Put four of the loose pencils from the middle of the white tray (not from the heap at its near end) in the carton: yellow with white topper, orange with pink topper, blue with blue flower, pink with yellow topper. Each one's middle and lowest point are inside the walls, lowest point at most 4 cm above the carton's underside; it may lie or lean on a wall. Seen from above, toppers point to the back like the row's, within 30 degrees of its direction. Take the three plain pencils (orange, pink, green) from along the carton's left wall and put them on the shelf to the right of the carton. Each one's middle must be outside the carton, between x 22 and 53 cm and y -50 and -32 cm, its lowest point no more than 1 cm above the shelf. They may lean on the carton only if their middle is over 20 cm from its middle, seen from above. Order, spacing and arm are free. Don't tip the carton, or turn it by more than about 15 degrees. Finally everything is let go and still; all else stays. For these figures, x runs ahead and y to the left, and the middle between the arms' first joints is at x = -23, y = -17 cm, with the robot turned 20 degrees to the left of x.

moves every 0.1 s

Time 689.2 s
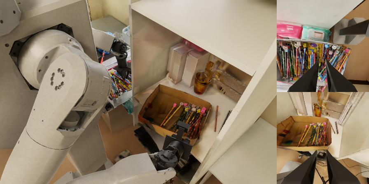C547 R550679352546551573587492451026e422658278 L483710473510599487432497427019e374623495

L524507518507504503500
L517511511505503502500
L508514506503502503500
L505513503501501503500
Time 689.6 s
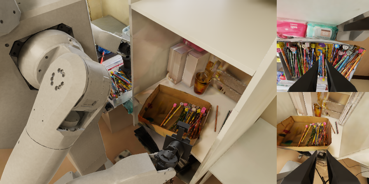C547 R550679352546551573587492451026e422658278 L488714478506600494430499429019e383624496

L505510501e506509496
L503508500e502510495
L501509498
L497511496
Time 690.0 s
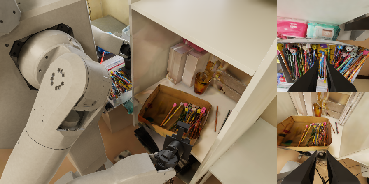C547 R550679352546551573587492451026e422658278 L489717479505600494430499429019e385627495

L499510497
L501508498
L502505499
L501503498
